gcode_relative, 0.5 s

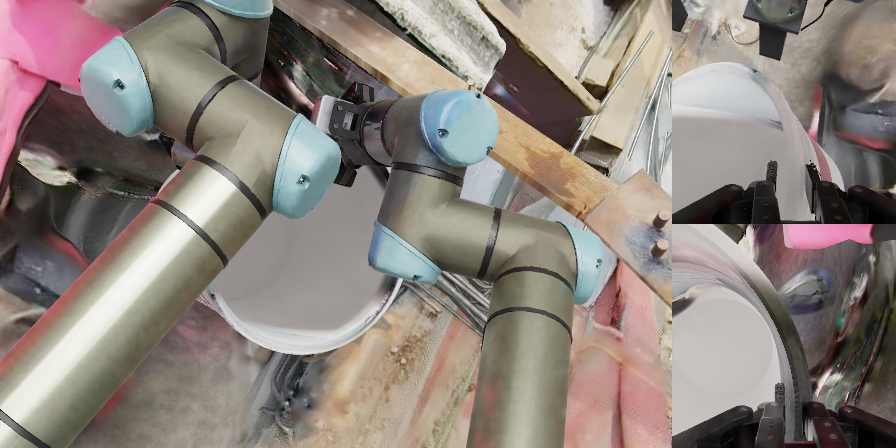R 595 240 351, 13 59 -80, 89 29 35, 13. L 435 303 404, -29 4 -96, -23 97 11, 25. Camera 189 -23 1242, 32 19 -93, 52 -85 0

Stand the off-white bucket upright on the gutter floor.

T1 G91 G1 X-0.5 Y1.2 Z0.0 A0.1 B0.2 C0.0 S0.0
T2 G91 G1 X1.1 Y1.9 Z-2.4 A-0.6 B0.2 C-0.1 S43.7
